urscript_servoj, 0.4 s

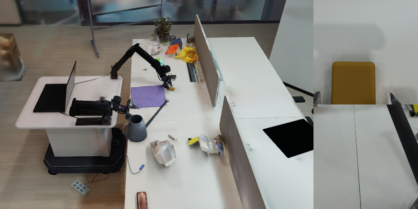R joints 2 4 2 -13 6 8, 238 -309 100, 95 -5 -30, -7 -99 -8, 88. L joints -22 128 95 -22 -1 1, 521 117 24, 52 -19 -83, -35 -94 0, 58. Camera 355 -2011 1601, 2 77 -64, 100 -2 0
servoj([0.0404, 0.0678, 0.0364, -0.2313, 0.0964, 0.1315]) # right
rq_move(2) # right
servoj([-0.3837, 2.2256, 1.6519, -0.3802, -0.0123, 0.0183]) # left
rq_move(88) # left

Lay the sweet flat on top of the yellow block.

servoj([-0.2831, 1.8637, 1.2723, -0.3707, 0.0052, 0.0448]) # left
rq_move(85) # left
